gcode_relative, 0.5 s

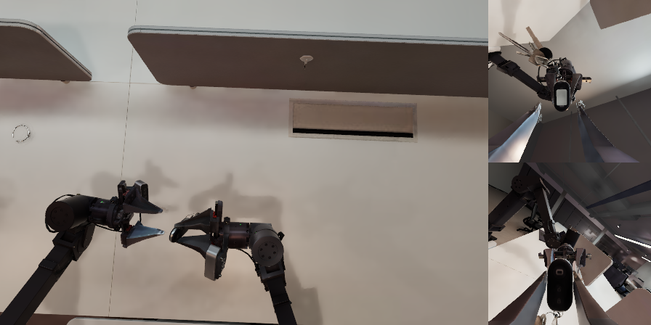R 343 -25 293, 0 100 9, 80 -5 59, 35. L 363 32 272, -12 -99 5, 79 -6 61, 57. Camera 399 -156 1039, 13 1 -99, 4 -100 0

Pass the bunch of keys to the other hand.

T1 G91 G1 X-1.6 Y0.3 Z1.7 A0.5 B-0.6 C0.0 S0.0
T2 G91 G1 X0.6 Y-0.6 Z0.0 A0.0 B0.8 C-0.4 S56.4
